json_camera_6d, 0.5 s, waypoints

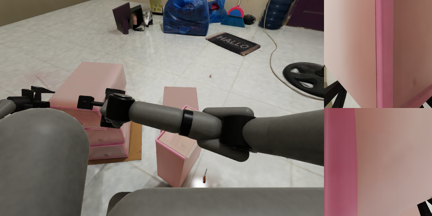R -196 8 619, -39 13 91, 9 -98 18, 89. L -424 -21 629, 44 -9 89, -8 99 14, 77. Base. Camera 751, -1 -69 -72
{"right": {"position": [-0.196, 0.008, 0.619], "rotation": [-0.916, -0.154, -0.371, 0.094, -0.980, 0.177], "gripper": 0.089}, "left": {"position": [-0.424, -0.021, 0.629], "rotation": [0.894, 0.136, -0.428, -0.081, 0.986, 0.144], "gripper": 0.077}, "base": [0.000, 0.000, 0.000]}

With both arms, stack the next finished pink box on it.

{"right": {"position": [-0.200, 0.000, 0.606], "rotation": [-0.916, -0.150, -0.372, 0.086, -0.979, 0.184], "gripper": 0.090}, "left": {"position": [-0.418, -0.026, 0.618], "rotation": [0.890, 0.134, -0.436, -0.086, 0.988, 0.129], "gripper": 0.077}, "base": [0.000, 0.000, 0.000]}
